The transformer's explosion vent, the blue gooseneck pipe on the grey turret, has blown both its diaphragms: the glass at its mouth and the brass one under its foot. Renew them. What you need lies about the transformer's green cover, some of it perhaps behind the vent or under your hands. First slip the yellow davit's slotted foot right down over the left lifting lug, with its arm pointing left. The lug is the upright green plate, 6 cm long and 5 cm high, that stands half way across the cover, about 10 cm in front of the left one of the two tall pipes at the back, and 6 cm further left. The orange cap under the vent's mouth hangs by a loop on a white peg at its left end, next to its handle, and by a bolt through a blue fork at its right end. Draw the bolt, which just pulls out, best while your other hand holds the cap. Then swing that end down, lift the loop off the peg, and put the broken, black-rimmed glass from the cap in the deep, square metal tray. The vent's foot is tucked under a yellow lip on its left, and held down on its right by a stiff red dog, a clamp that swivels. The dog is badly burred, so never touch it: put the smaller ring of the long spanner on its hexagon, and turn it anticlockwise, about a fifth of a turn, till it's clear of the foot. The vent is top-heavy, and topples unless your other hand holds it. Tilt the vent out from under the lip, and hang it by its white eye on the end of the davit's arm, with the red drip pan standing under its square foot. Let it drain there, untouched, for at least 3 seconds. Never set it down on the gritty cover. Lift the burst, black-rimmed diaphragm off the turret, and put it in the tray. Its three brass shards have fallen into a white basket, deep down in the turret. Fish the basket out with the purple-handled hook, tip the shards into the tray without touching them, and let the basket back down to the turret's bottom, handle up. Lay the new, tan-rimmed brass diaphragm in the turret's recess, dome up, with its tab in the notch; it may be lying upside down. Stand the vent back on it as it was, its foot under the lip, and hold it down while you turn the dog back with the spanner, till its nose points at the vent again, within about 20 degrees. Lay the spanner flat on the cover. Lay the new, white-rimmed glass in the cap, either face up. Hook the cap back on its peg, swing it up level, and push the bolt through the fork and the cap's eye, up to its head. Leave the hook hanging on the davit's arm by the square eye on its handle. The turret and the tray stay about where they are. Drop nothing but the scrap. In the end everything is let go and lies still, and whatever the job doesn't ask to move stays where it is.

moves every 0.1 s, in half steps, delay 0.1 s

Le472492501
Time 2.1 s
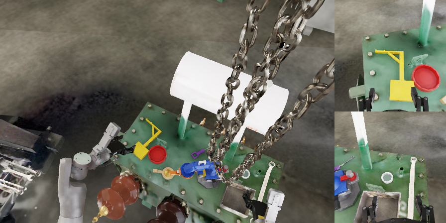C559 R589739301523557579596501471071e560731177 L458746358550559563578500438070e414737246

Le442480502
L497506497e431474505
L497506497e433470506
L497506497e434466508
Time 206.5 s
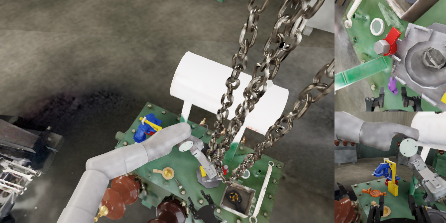C559 R528728298453495588588492547046e601698182 L557762350561579508430558458033e450689307

L497504499
L497504499
L498504501
L498504501
L498504501
L498504501
L498504501
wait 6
L507508497
L516516496
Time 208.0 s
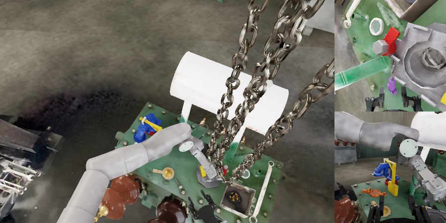C559 R528728298453495588588492547046e601698182 L557763350561579508430558458033e451690307

L517518495
L512512497
L509510501
L507510501
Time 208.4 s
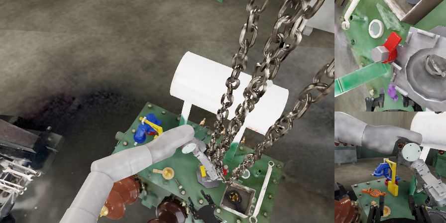C559 R528728298453495588588492547046e601698182 L560765349561579508430558458033e454691305

L506510500499498498500
L506510500
L507510501
L507506501
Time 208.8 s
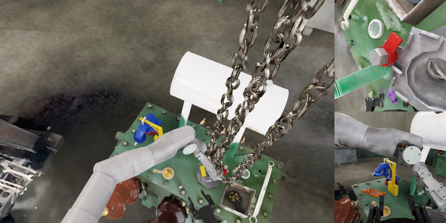C559 R528728298453495588588492547046e601698182 L561768349561578508431559458033e456692304

L504504500
hold
hold
hold
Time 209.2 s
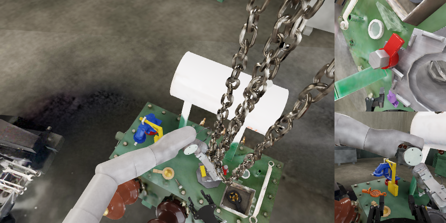C559 R528728298453495588588492547046e601698182 L562768349562578508431559458033e458692304

hold
L500498500500500500466
L500498500500500500466
L500500500500500500479
L500500500500500500486
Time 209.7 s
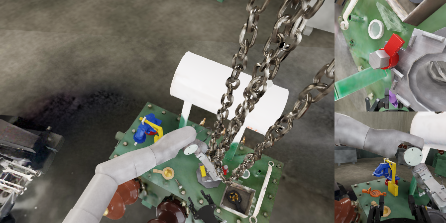C559 R528728298453495588588492547046e601698182 L562768349562578508431559458015e457692304

L500500500500500500486
L500500500500500500486
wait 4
L500480500
L500460500
L502434504
L502422504
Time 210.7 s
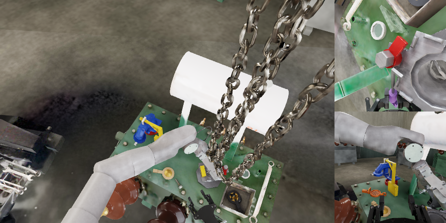C559 R528728298453495588588492547046e601698182 L562764349561579508430558458015e456691305

L502442504
L490450487497502493490
L474448469493502488490
L473446470492502486490
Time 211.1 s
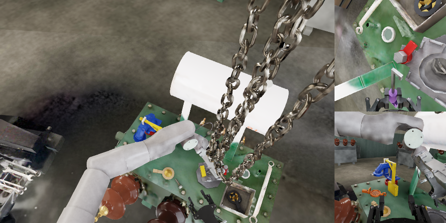C559 R528728298453495588588492547046e601698182 L560753347564577506432560457015e449687307

L468456464489502485490
L463462453488504481490
L459470452488504481490
L459470452487504479490
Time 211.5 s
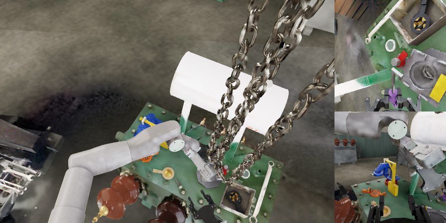C559 R528728298453495588588492547046e601698182 L554744339572569499438564454015e434687309

L458468450485504480490
L459470452486502482490
L459468452488502481490
L457468449487504479490
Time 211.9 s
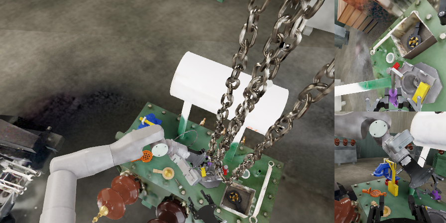C559 R528728298453495588588492547046e601698182 L546738329581557491447568449015e419690307

L459470452488504481490
L459472452486502482490
L458468450485502480490e439514469
L459470452488504481490e443512467
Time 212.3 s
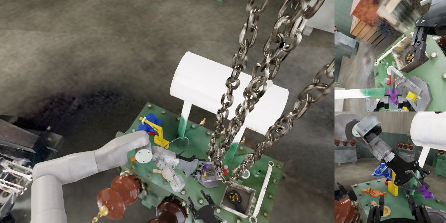C559 R528728298453495588588492547046e601698182 L538731318588544484455570444015e407691302

L476484473452484498490
L491496493414464516490
L497500499404460520490
L498500496404462520490
